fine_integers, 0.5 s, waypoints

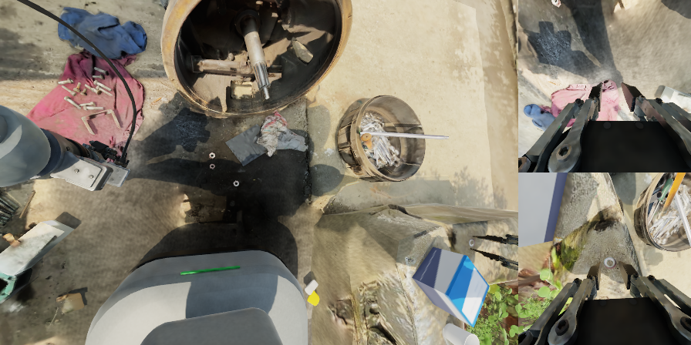R 107 -726 387, 0 0 -100, 94 -34 0, 35. L 328 250 188, 1 1 -100, -91 42 0, 35. Camera 284 1 759, 5 -24 -97, 0 -97 24
10701,-72617,38721,25669,18057,-48,3475,32796,25017,18756,-16815,26449,30,3531

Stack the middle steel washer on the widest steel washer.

13852,-69835,44400,24176,20000,-77,3582,32779,25010,18745,-16808,26451,29,3606
